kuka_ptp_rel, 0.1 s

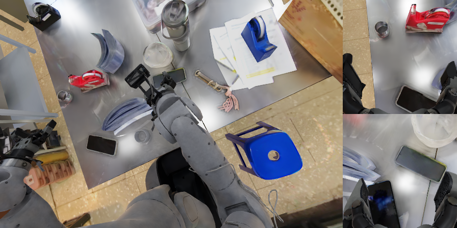R joints -97 -78 91 -128 -76 -6 65, 404 -219 154, 70 18 -69, 26 -97 1, 107. L joints 89 -85 -93 -127 78 -8 -63, 459 237 235, 82 -14 -56, -17 -99 -1, 121. Camera 197 -310 682, 16 16 -97, -43 -88 -21

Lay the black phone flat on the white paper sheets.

R: PTP_REL {A1 -1.09, A2 0.29, A3 -0.62, A4 0.08, A5 -0.39, A6 -0.21, A7 0.28}
R: GRIP(99.7)
